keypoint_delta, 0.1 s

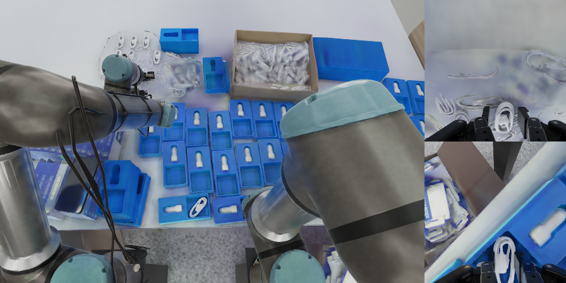R 473 829 197, 0 100 0, -70 0 71, 28. L -275 806 675, -5 82 57, -100 -1 -8, 40. Camera 849, 1 90 44, 100 -1 0

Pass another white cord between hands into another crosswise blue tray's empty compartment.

R500500500483500517516500483 L499500500505501501496501501
